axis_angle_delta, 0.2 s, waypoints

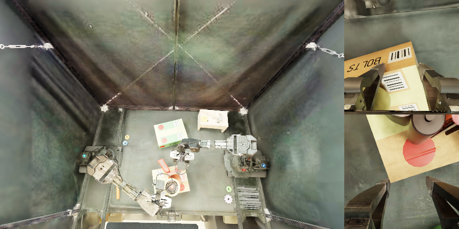R -22 -53 83, -39 3 -92, 8 100 0, 52. L -226 81 89, 21 -2 -98, 12 99 0, 55. Camera -175 8 1137, 44 0 -90, 2 -100 1

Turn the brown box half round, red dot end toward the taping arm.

right position: 0.4 0.1 -0.3; rotation: -0.02 0.38 -0.92 2.6; gripper: 5.1
left position: 0.4 -0.3 -0.8; rotation: 0.04 -0.95 -0.30 1.5; gripper: 5.4
